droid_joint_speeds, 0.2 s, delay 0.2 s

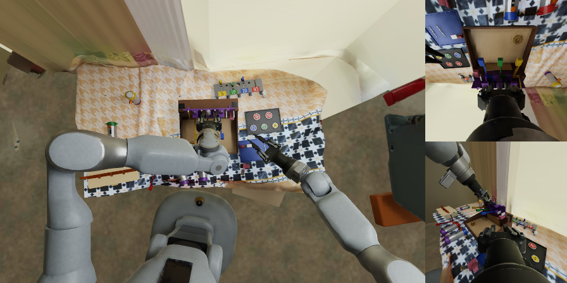R joints 16 27 -98 91 72 26 -22, 506 -175 139, 49 80 -34, 85 -53 -1, 27. L joints -29 -78 91 -95 29 21 69, 567 13 154, 61 14 -78, -21 98 1, 37. Camera 364 -40 1082, 10 2 -99, 18 -98 0

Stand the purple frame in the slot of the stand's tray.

[0.20, -0.28, -0.11, 0.53, -0.07, -0.78, 0.59, 0.85, -0.02, 0.00, 0.00, -0.01, -0.01, 0.01, 0.01, 0.63]
